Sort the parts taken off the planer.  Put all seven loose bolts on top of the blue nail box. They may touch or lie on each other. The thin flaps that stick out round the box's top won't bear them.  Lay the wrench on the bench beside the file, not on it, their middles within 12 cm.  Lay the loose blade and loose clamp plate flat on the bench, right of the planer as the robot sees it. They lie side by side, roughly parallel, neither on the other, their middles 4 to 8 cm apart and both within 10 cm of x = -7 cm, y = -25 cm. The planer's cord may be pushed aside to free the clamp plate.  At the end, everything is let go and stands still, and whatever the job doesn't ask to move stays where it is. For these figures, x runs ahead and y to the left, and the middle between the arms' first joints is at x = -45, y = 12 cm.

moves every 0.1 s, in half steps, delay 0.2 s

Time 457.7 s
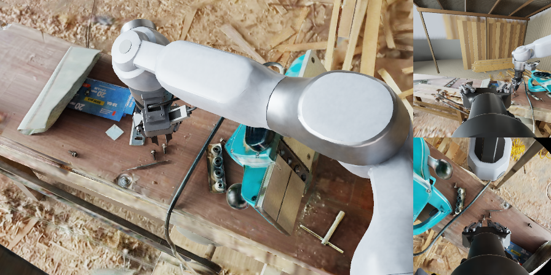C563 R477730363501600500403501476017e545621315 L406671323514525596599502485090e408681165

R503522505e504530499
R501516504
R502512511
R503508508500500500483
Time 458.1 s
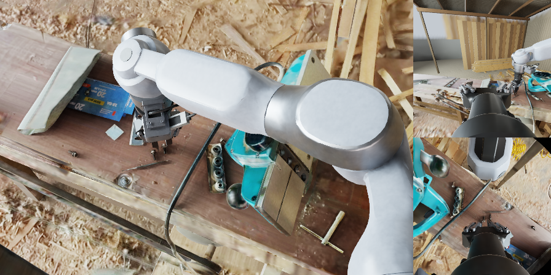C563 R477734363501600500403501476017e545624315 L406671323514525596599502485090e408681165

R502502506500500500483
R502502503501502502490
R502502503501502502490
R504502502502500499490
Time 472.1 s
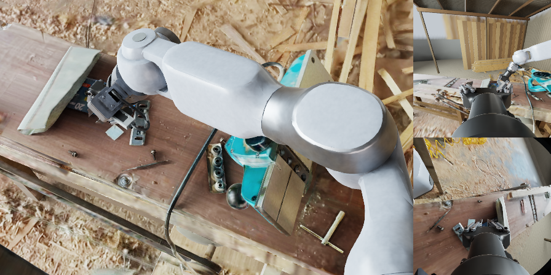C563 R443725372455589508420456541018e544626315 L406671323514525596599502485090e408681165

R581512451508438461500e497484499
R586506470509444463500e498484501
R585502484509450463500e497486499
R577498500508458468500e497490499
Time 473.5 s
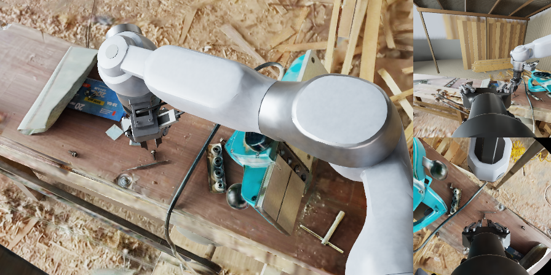C563 R472728361501600500404501472018e543622315 L406671323514525596599502485090e408681165

R503518505
R503518508
R503518505
R501514504
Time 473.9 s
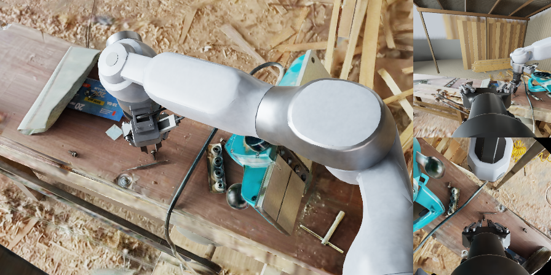C563 R471733360501600500404501472018e543624315 L406671323514525596599502485090e408681165

R502508506502500499482
R502504506502500499482
R501500504500502500491e504510499
R502500503500502500491e504510499
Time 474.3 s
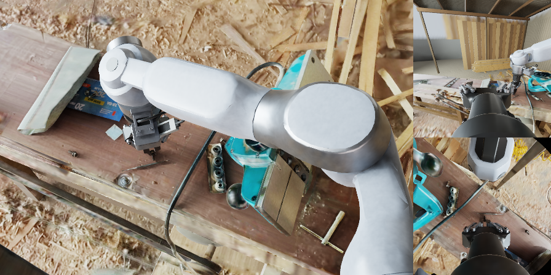C563 R471735360501600500404501471010e542626315 L406671323514525596599502485090e408681165

R502500503500502500491
R501490509
R495478511501502502491
R491470515
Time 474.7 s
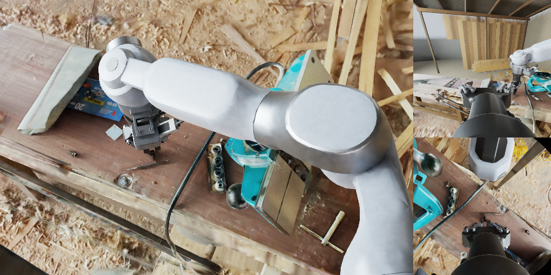C563 R472734360502600500404502471010e543626315 L406671323514525596599502485090e408681165

R493470514502502503491
R493470514
R493470512502502503491
R493472512
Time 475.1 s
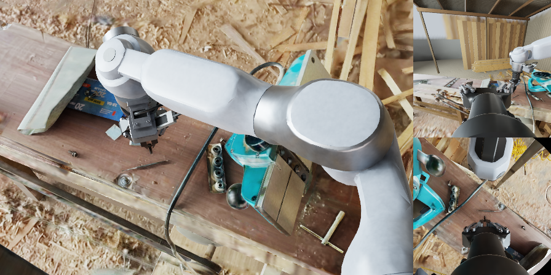C563 R470729362500600501404501472010e542623315 L406671323514525596599502485090e408681165

R492472510
R494482506
R497490507e506504501
R502496506e507506500
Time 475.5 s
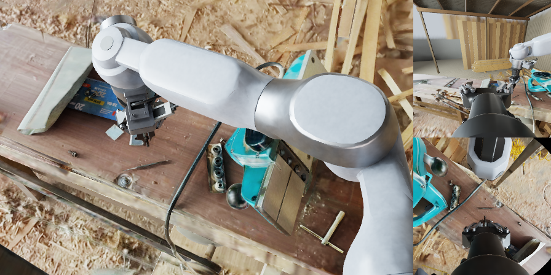C563 R469724363499600502404500471010e543621315 L406671323514525596599502485090e408681165

R501500504
R502500506
R502500506
R502500506
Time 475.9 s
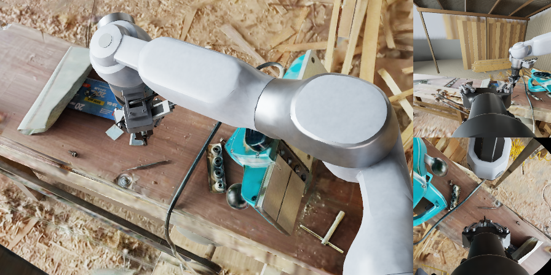C563 R468723364499600502404500472010e543622315 L406671323514525596599502485090e408681165

R502500506
R501500504
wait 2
R497500507502502503491e507502500
R485504517504504509491e507504500
R472508530507506517491e507508500
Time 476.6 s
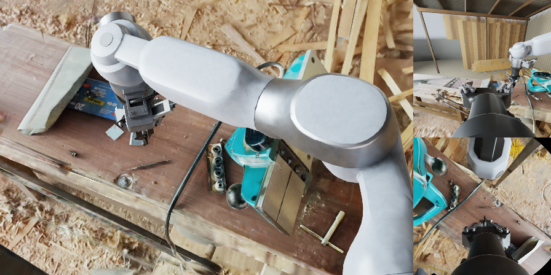C563 R468723365498600503404499472010e543622315 L406671323514525596599502485090e408681165

R460512545510510522491e506512501
R458510564513512527491e507514500
R453504574517510532491e507516500
R455496580518508531491e509516499
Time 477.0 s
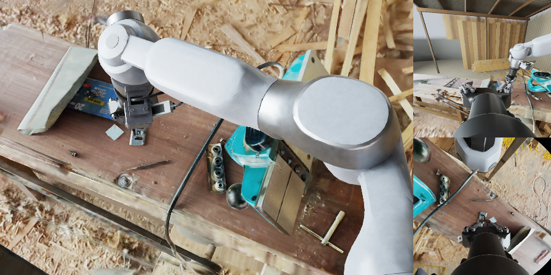C563 R459725373481598511404484477010e544624315 L406671323514525596599502485090e408681165

R456490579518504531491e507518500
R459484575518502531491e507516500
R468482567519502528491e509514499
R479482555517500522491e509512499
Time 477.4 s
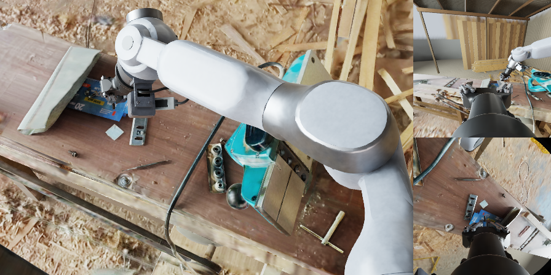C563 R447722389459588524410464475011e545627315 L406671323514525596599502485090e408681165

R487486538513498516491e506510498
R493492526508500509491e503506501
R502498513e500502500
R504500507
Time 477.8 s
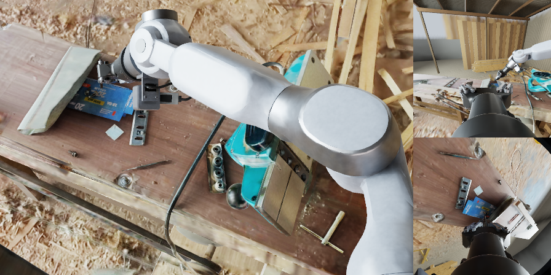C563 R443718397448579532415456470011e546629315 L406671323514525596599502485090e408681165

R503500505
R502500503
R502500503
R502500503
R504500502
R504500502
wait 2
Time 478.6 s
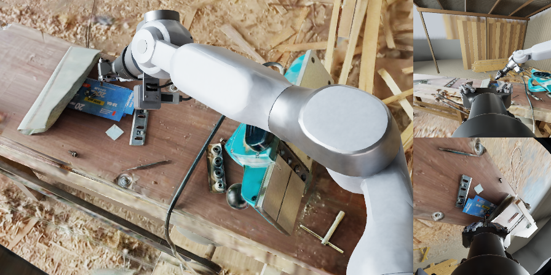C563 R443718397448579532415456470011e546630315 L406671323514525596599502485090e408681165

hold
R497510502
R495520503
R495524503
R499522506
